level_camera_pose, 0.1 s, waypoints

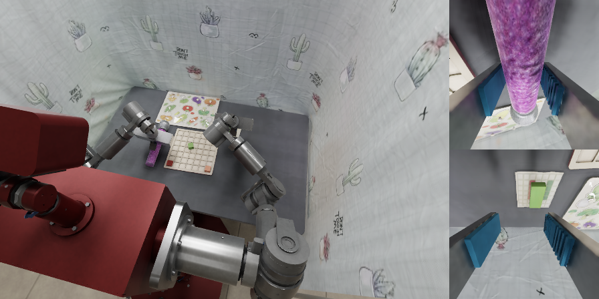R 52 793 597, 13 82 56, -97 1 22, 49. L -310 874 558, -18 91 38, -95 -26 17, 37. Camera 910, 0 86 50, 100 0 0
R513698399513582556403501522049 L423718389482591538405474517037

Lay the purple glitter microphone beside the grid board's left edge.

R513698399514582556403501523049 L423719389482591538405474517026
